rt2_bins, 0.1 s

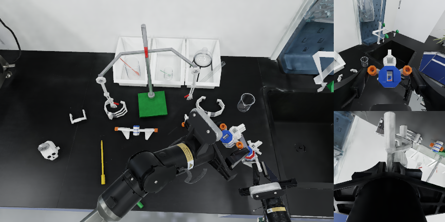R 349 -300 148, 97 8 -21, -16 89 -42, 8. L 359 -153 359, 45 -84 -32, -83 -52 18, 71. Camera 170 -13 839, 47 2 -88, 4 -100 0

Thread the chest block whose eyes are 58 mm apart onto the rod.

0 128 128 128 128 128 128 255 130 125 129 128 128 128 178
